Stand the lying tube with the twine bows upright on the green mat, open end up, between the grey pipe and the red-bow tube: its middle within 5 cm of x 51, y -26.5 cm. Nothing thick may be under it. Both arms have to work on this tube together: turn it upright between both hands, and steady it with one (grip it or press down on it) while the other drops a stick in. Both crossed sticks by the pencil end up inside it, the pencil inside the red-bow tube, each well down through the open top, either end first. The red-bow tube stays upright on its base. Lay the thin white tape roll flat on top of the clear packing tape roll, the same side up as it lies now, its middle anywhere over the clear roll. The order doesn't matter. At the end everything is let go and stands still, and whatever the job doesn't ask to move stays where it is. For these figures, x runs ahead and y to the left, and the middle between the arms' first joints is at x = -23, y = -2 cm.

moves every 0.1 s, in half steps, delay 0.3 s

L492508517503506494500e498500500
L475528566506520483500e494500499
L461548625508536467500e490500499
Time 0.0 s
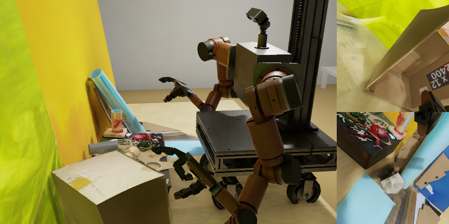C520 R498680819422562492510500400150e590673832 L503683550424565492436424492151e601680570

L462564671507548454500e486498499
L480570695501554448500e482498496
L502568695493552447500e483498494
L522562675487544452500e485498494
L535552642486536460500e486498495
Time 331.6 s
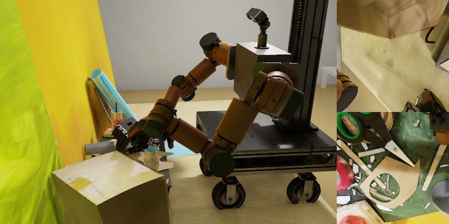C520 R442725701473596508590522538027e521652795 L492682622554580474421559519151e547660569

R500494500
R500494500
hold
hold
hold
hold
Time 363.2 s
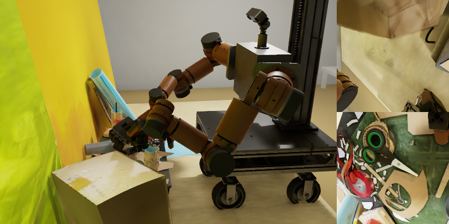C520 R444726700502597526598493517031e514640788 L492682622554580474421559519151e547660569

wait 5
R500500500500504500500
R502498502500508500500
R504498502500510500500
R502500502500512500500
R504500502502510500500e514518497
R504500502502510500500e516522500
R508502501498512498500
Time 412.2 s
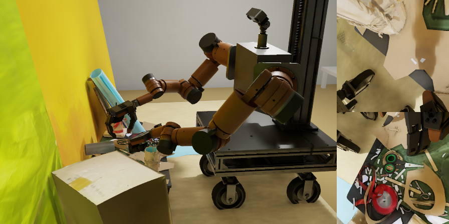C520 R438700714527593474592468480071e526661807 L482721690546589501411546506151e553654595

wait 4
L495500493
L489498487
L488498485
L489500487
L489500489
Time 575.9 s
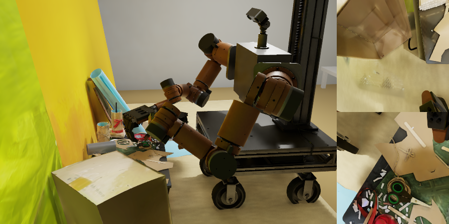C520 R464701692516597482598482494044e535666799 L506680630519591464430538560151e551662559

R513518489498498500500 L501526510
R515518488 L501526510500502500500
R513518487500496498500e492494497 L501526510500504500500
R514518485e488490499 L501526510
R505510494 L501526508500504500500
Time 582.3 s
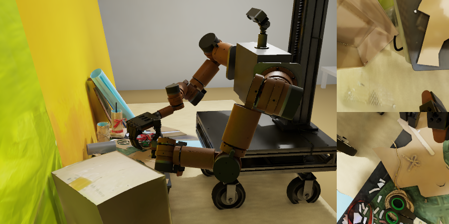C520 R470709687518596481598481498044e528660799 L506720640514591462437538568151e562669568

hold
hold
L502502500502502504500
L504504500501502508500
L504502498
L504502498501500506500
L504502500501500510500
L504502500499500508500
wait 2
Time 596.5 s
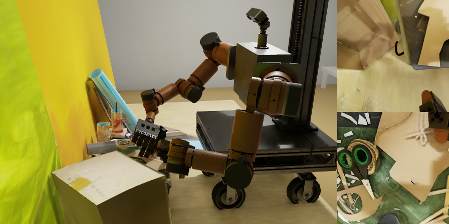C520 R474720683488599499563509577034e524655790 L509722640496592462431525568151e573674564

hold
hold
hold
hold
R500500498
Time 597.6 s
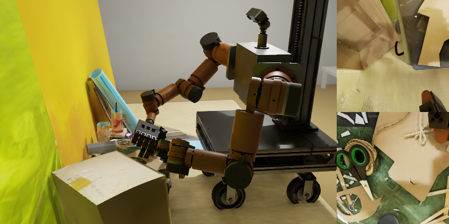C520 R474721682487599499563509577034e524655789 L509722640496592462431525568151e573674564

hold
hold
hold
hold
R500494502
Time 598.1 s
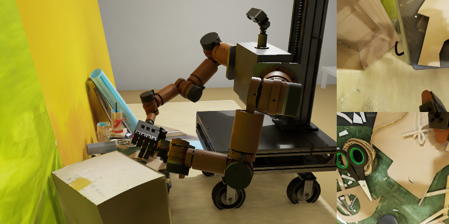C520 R474721682487599499563509577034e524655788 L509722640496592462431525568151e573674564

R500488502500498498500
R500488504
R498488504
R500496502
hold
hold
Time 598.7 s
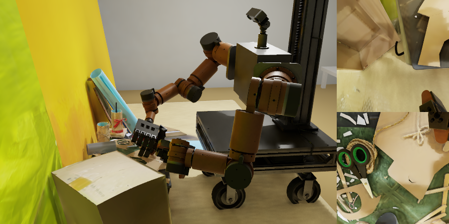C520 R474719682488599499563509577034e523655789 L509722640496592462431525568151e573674564

hold
L500502500
hold
hold
hold
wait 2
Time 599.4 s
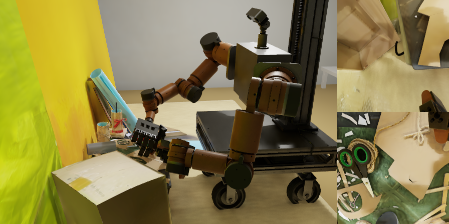C520 R474719682488599499563509577034e524655790 L508722640496592462431525568151e573674564

L500498500
hold
L500498500
L500496500
L500494500
L498494500
L498490500
L500486500
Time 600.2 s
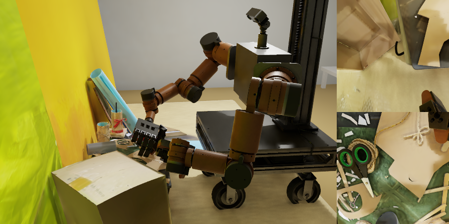C520 R474719682488599499563509577034e524655790 L509721640496592462431525568151e573674564

L512490505500490496500
L521492508501480490500
L521494508503482490500
R506502499502506498500 L519494510503482490500
R513504495503510494500 L523494512501478488500
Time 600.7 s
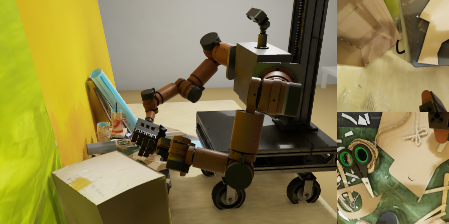C520 R474719682488599499563509577034e524655790 L510719641501592462428527564151e574674564

R515506495502508496500e507508515 L521496512501480490500
R510506497504510496500 L517496510503484492500
R510508499505510494500 L517496510503484492500
R510506497502508496500 L517498512503484492500
R508504497502506498500 L513498509503488494500
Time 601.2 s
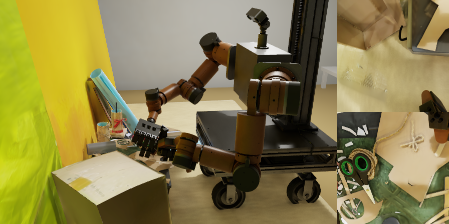C520 R476719681491600500567506574034e525657792 L515718643516592465421533551150e581676567

R508504499502506498500 L511498509503488494500e510502497
R508504499502506496500 L511498509503488494500e509502495
R508504499502504496500 L511500507500492496500
R506502499502504498500 L509498507500492496500
R504502498502506498500 L507498507502492496500
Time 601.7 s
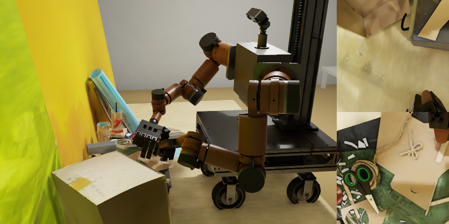C520 R479721680496600504574500568034e527658795 L519717646528592471417538540150e587677569

R504502498 L508500505502492496500
R504502498502502500500 L506500505500494496500
R504502498502504498500 L504498504500494498500e497500488
L506498505502494498500e498500482
R502502500500502500500 L506500503502496498500
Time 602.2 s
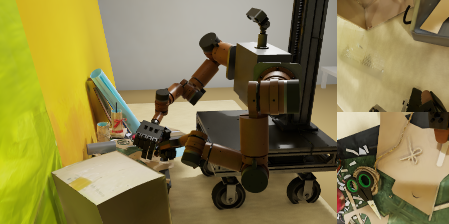C520 R480721680498600506577498564034e526658796 L522717648533591474415541534150e590678571

R504500498500502498500 L504500504
R504500498502502498500e490490501 L504500504500496498500
R500500500 L504498504
R502502500500502500500 L504498504502496498500e497500488
L504500502e497500486
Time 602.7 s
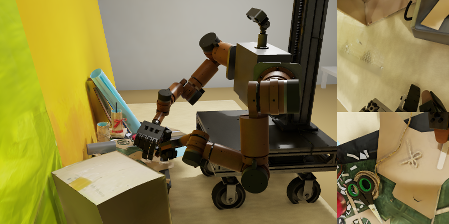C520 R481722679500600507578496562034e525657796 L523717649536590477415542531150e591678569

R502502500502502498500 L504500500500496498500
R502502498e488488499 L504500504
R502500500500502500500 L502500504502496498500
R502500500 L504498502e499500490
R502502500502502500500 L504498502500496498500e495500487
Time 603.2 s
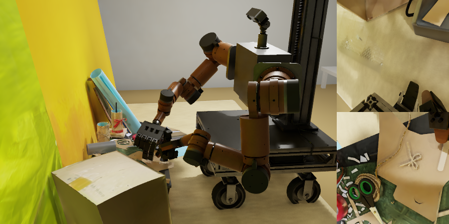C520 R482722679501600508579494561034e523655797 L524717650539590479414543528150e592678569

R502502498 L502500502
R500502500500500500500 L502500502500498500500
hold
hold
hold
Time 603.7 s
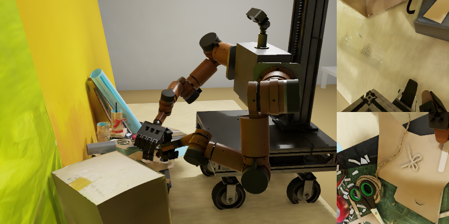C520 R482722679502600508580494559034e522654797 L525717650541589481414544526150e592678568

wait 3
R500500498e496494498
R500502498e498496496
R500502496
R500504496
hold
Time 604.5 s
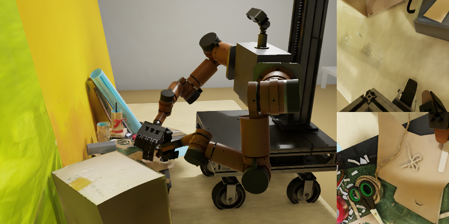C520 R482722679502600508580494559034e523655796 L525717651541589481414544525150e592678568

R500502498
R500504500
R500506500
R500506500
hold
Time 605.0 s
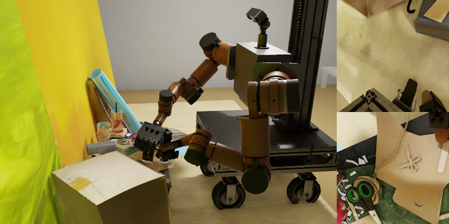C520 R482723678502600508581494559034e524655795 L525717651541589481414544525150e592678568

R500504498
R500504498
hold
R500504500
R500506500
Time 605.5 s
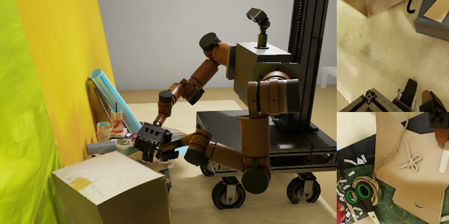C520 R482724678502600508581494559034e525656795 L525717651541589481414544525151e592678568

hold
R500500500
hold
hold
hold
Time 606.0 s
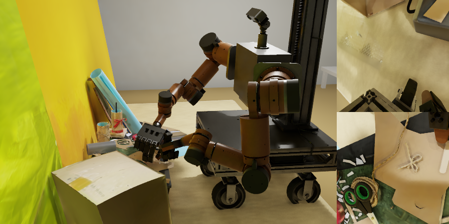C520 R482725678502600508581494559034e526657794 L525717651541589481414544525151e592678568

hold
hold
hold
R500502500
hold
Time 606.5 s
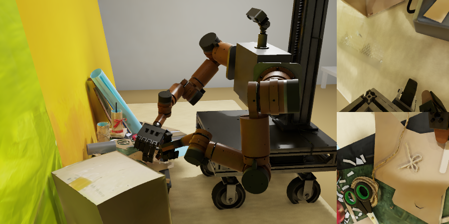C520 R482725678502600508580494559034e526657794 L525717651541589481414544525151e592678568

hold
hold
hold
hold
L502502500
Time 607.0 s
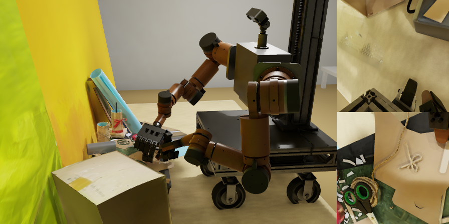C520 R482725678502600508580494559034e526657794 L525717651541589481414544525151e592678568

hold
L502504500
L504504500
L504504498
L502504498e493500485
L500506500e492500485
L500506500
hold
L500504500
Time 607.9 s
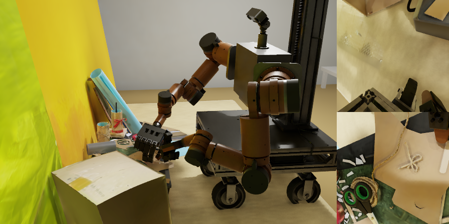C520 R482725678502600508580494559034e526657794 L525718651541589482414544525151e592678567

L500504500
L502504500
L502504500
L500504500
L500504500e491500489
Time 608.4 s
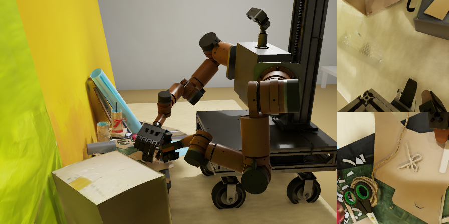C520 R482725678502600508580494559034e526657794 L525719651541589481414544525151e592678566

L500504500e491498487
L500504498
L500500500
hold
hold
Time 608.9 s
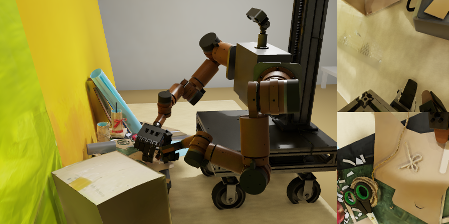C520 R482725678502600508580494559034e526657794 L525719651541589481414544525151e591678564

hold
R500502500
R500504500
hold
hold
hold
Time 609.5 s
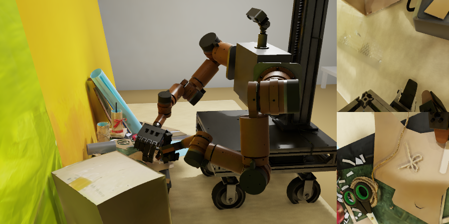C520 R482725678502600508580494559034e526657794 L525719651541589481414544525151e591678564

hold
L499500494500502500500
L497502490500504500500
L497504492
L497502494500502500500
L497500492500504500500
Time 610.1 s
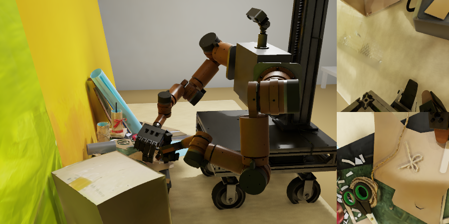C520 R482725678502600508580494559034e527657794 L525719650541589481414544526151e590678563

L497500492
L497502494
L499502494500502500500e484496482
L499500494500504500500e480496480
L497500494
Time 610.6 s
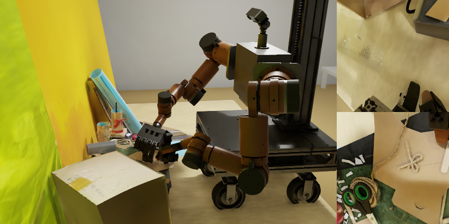C520 R482725678502600508580494559034e527657794 L525720648540589480415544528151e588677561

L497500494
L499500494500502500500
L498500496
L496500496500502500500
L498500496
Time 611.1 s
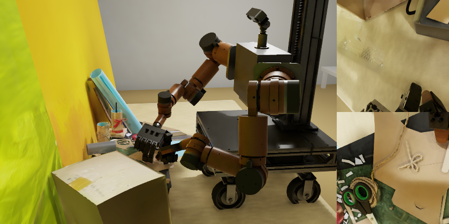C520 R482725678502600508580494559034e527657794 L524720647540589479416544530151e586677558

L500502496
L498502496498502500500e485496486
L498502496e482494484
L496500496500502500500
L499500494
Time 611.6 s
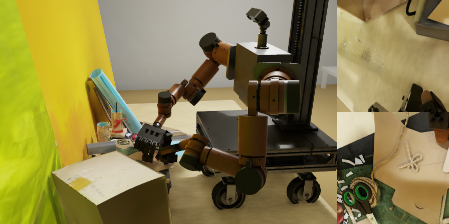C520 R482725678502600508580494559034e527657794 L524720646539589479416545531151e585676556

L499500494500502500500
hold
hold
hold
hold
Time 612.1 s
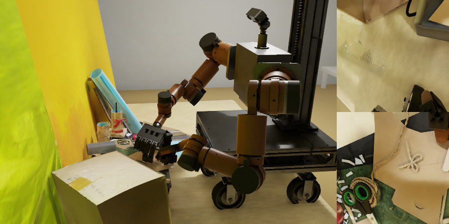C520 R482725678502600508580494559034e527657794 L523720644539589478417545533151e582675553

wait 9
L500496500
L500490500
L500490500
L500490500
L498494504
L495498506500498500500
L497498506
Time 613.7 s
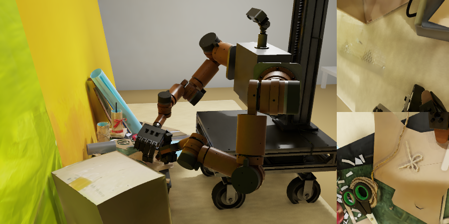C520 R482725678502600508580494559034e527657794 L524718644539589478417545533151e582675553

L497498506e490496495
L497498506e491496493
L498500504500498500500
hold
L498500504
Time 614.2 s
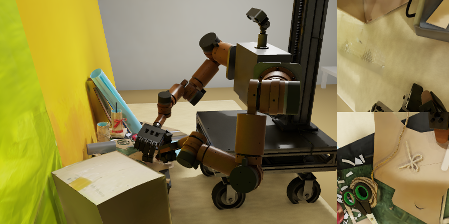C520 R482725678502600508580494559034e527657794 L523718646540589478417545532151e581675554

L498500504
L498500504
L498500504500498500500
L497500506
L497500506e491496491
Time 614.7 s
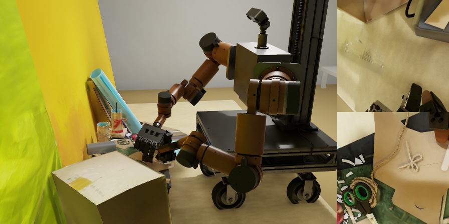C520 R482725678502600508580494559034e527657794 L522718647540589478416545531151e580675554

L500500504e489496489
L498502502500498502500
hold
hold
hold
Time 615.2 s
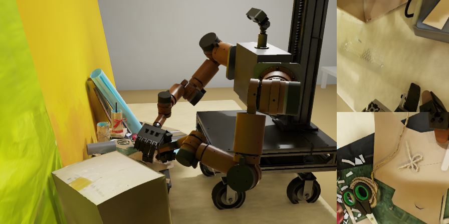C520 R482725678502600508580494559034e527657794 L522718648540589479416545530151e579675554

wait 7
L500502502
L500504502
L500504500
hold
L500504500
L500504500
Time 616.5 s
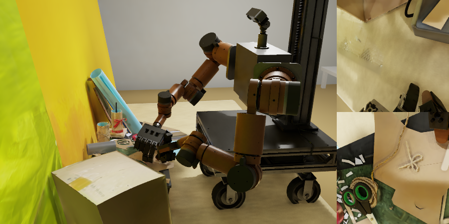C520 R482725678502600508580494559034e527657794 L521718648540589479415544530151e580675555

L502504500
L500504500e489496493
L500504500e487494493
L500504500
L500504500
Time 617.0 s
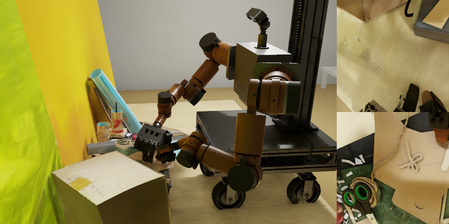C520 R482725678502600508580494559034e527657794 L522719648540589480415545530151e580675554

L500500500
L500500500
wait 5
L497500494500504500500
L495500485500506500500
L494500483498506500500
L493500485498506500500
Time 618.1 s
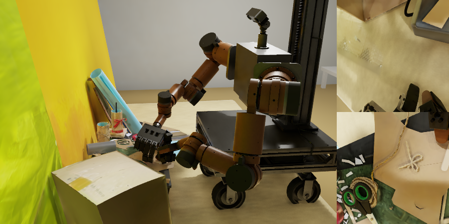C520 R482725678502600508580494559034e527657794 L521720648540589479416544530151e578674553

L497500492
L497502492500504500500
L497500490500506500500e484490480
L497500490e484490480
L497502490500504500500
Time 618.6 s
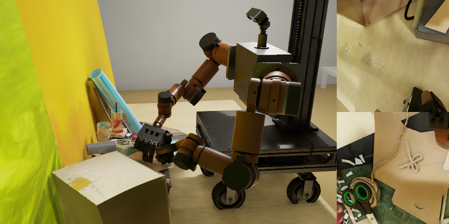C520 R482725678502600508580494559034e527657794 L520720645539589477417545534151e575672549

L497500492
L497500492500504500500
L497500494
L499500494
L499500494500502500500
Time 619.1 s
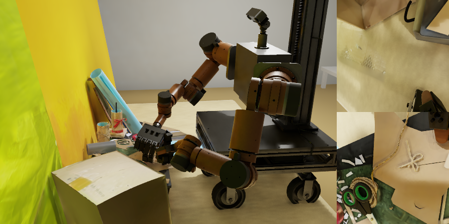C520 R482725678502600508580494559034e527657794 L519720642538589475419545538151e572671546

L499502494
L496500496500502500500
L498500496
L498500496500502500500
Le489492491
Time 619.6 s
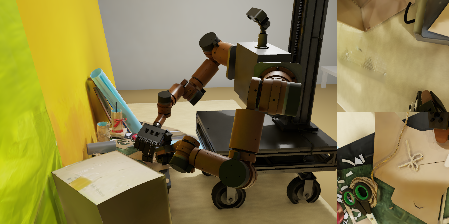C520 R482725678502600508580494559034e527657794 L519720641537589474419544539151e571670544

L498500498500502500500e489492491
L499500494
L499500494500502498500
L498502496
L498500496500502500500
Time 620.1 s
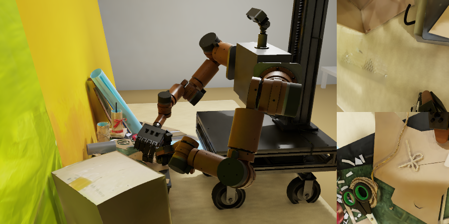C520 R482725678502600508580494559034e527657794 L518720640536589474420544541151e569669543

L498500496
L498500496
hold
hold
hold
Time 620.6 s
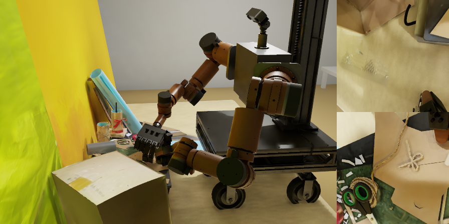C520 R482725678502600508580494559034e527657794 L518720638536589473421545542151e569668542

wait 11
L500494500
L500488500
L503490510500496500500
L508492521500492500500
L510494523500492500500
L508496517500494502500
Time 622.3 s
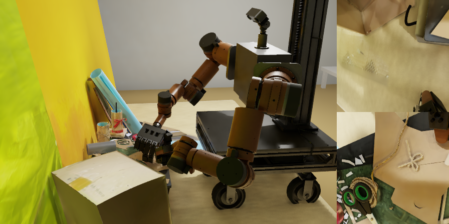C520 R482725678502600508580494559034e527657794 L518718639537589473421545541151e569668542

L507498515500494502500
L506500517500494500500
L506500517500494500500
L505500515e503502508
L505500515502496500500e503502508
